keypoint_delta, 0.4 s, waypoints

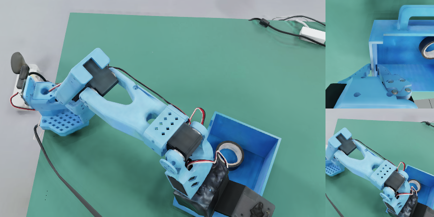R 73 500 117, 27 94 -23, 45 9 89, 6. Camera 583, 0 88 48, 100 0 0

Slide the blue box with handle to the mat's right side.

R498508490502500503498500492
